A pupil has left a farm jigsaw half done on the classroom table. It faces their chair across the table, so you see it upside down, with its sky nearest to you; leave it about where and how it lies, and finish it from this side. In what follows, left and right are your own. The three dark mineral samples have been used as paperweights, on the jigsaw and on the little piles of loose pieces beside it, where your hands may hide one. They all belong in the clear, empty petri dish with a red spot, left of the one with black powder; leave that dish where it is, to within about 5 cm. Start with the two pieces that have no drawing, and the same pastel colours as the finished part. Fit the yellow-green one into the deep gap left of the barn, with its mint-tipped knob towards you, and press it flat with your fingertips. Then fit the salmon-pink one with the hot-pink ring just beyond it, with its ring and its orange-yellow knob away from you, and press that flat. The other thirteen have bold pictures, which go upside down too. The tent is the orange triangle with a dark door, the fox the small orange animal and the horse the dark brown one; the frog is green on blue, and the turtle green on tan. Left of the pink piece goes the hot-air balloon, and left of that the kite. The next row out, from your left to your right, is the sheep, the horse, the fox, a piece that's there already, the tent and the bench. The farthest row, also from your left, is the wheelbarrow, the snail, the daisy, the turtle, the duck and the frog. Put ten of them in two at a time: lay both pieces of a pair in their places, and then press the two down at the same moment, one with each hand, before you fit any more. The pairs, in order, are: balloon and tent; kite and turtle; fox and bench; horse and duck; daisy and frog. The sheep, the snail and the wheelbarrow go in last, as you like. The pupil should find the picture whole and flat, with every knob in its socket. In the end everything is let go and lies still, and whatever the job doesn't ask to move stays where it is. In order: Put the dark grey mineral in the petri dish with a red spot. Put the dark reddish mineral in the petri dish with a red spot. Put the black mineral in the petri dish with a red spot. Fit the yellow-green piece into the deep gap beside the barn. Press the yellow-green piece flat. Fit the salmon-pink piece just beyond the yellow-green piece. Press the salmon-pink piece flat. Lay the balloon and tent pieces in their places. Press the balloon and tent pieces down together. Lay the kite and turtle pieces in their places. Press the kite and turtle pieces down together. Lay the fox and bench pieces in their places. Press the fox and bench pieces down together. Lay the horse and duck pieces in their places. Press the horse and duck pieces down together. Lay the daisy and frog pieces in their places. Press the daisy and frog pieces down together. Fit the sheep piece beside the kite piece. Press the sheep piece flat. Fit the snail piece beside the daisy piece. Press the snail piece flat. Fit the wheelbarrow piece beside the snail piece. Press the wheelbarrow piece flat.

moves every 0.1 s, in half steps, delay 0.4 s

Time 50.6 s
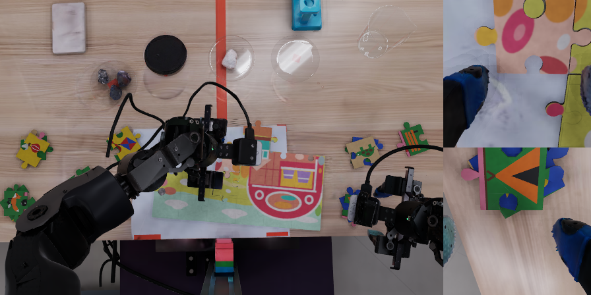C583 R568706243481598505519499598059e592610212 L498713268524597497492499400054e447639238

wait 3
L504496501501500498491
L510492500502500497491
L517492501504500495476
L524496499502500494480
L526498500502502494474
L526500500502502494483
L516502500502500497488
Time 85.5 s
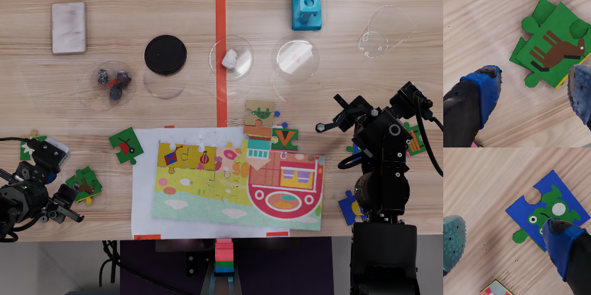C583 R567703279520597517563500422049e551647217 L425704257513596525590499457042e409611210

R532512502501516498500e479500530 L465518490499482502500
R507510508502506501500e469500527 L494518498
R491506511 L509510502e504520488
R501500506 L506504502e504512488
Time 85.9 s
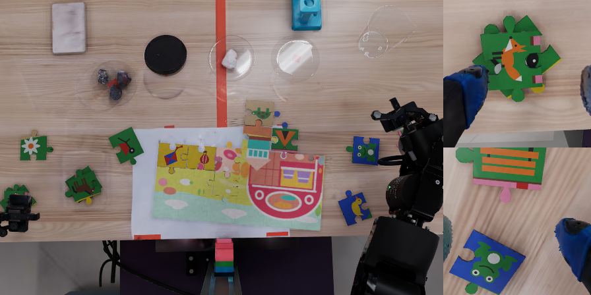C583 R584704273524597510539500408063e551647218 L403705250500597526600501497055e407607208

R503496505 L503506490
R503496505 L505508484
R503496505 L503504492
R503496505 L502502494
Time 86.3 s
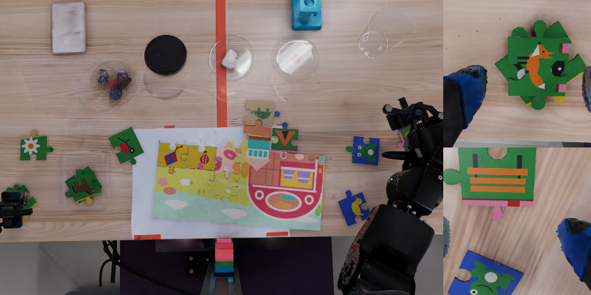C583 R586706273524597508534500406065e548647222 L399706251497596527600502503056e408609207

R503496505 L502502497
R502498504
hold
hold
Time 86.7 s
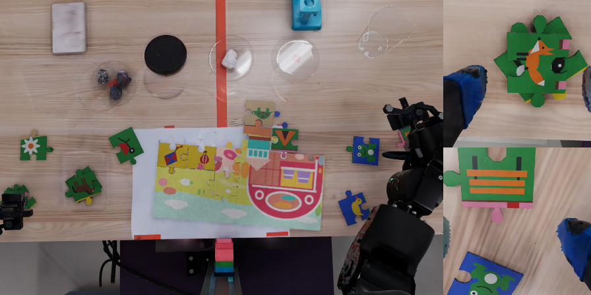C583 R586706273524597509534500406065e548647222 L400707250498597526600502503056e408610207

hold
R502510501 L502508501
R502522504500502500500 L505516504
R499532504 L507524508500498500500
